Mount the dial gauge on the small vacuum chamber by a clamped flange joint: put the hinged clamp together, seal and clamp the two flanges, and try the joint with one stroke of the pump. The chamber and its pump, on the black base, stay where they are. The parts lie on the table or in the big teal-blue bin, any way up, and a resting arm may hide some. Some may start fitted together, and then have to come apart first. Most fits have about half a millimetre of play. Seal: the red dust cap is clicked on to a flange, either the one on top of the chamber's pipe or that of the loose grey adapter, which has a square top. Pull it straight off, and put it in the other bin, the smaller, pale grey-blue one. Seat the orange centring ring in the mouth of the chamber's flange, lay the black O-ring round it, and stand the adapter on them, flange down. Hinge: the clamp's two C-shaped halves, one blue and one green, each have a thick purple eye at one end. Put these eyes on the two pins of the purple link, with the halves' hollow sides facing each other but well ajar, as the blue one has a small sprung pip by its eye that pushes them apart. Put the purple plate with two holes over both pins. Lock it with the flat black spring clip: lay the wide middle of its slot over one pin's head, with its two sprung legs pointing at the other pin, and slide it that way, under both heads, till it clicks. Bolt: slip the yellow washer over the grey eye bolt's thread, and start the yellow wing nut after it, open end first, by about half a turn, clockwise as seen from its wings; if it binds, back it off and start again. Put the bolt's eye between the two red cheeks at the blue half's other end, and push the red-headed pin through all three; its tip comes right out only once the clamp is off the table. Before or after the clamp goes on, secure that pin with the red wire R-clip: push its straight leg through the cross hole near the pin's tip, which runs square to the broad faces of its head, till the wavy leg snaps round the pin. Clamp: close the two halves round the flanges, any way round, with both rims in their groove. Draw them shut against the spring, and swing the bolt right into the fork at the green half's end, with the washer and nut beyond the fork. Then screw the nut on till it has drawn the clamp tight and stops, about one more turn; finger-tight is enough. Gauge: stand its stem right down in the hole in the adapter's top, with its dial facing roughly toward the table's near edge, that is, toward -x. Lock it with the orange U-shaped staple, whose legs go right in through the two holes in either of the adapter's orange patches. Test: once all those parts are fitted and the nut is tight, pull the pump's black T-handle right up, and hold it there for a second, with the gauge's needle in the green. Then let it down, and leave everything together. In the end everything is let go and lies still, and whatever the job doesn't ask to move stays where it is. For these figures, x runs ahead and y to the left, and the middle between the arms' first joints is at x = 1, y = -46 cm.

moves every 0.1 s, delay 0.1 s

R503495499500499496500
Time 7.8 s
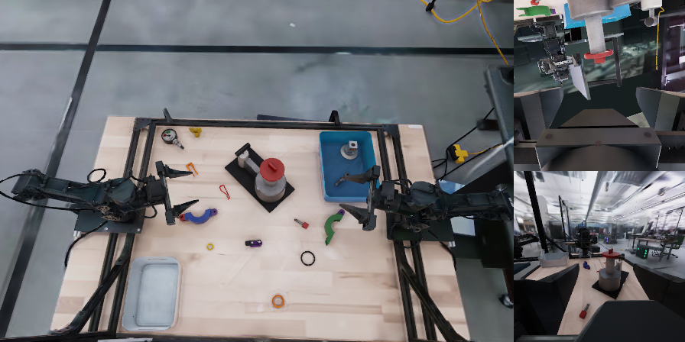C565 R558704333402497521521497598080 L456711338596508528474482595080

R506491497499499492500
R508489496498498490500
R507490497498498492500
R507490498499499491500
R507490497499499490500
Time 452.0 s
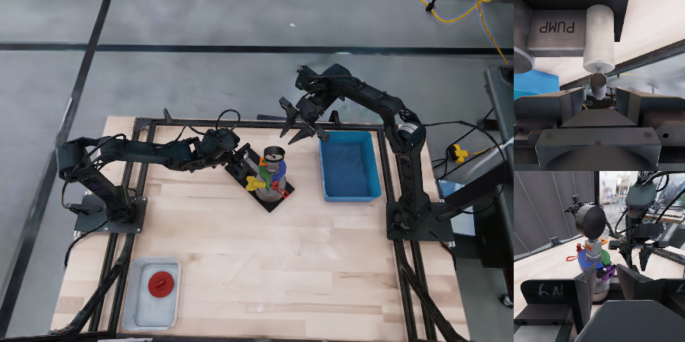C565 R520701370433535434429498571028 L487726376556564553432498574034

L492491492
L492490492
L492492493
L495496496
L499499498
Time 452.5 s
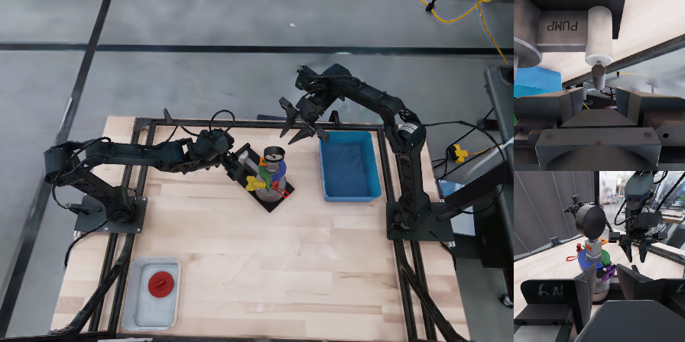C565 R520701370433535434429498571028 L483722373556564553432498574034

hold
hold
hold
hold
hold
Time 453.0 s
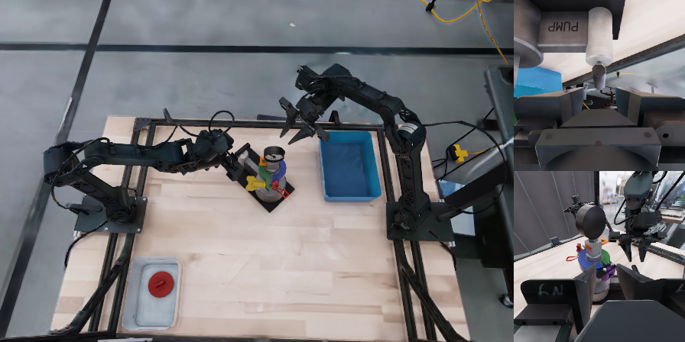C565 R520701370433535434429498571028 L483722373556564553432498574034

hold
hold
hold
hold
hold
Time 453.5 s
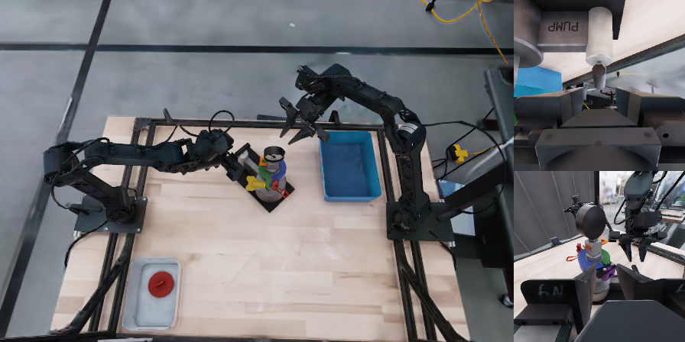C565 R520701370433535434429498571028 L483722373556564553432498574034

hold
hold
hold
hold
hold
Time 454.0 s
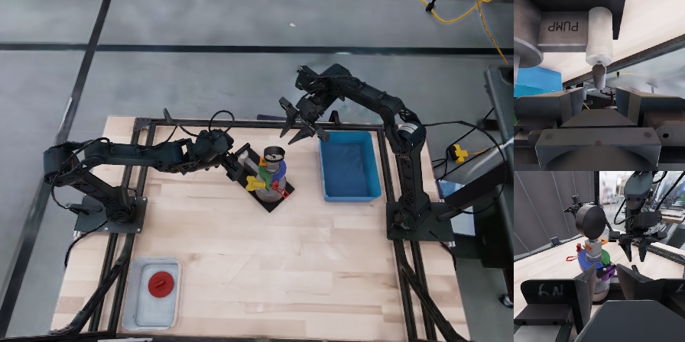C565 R520701370433535434429498571028 L483722373556564553432498573034

done
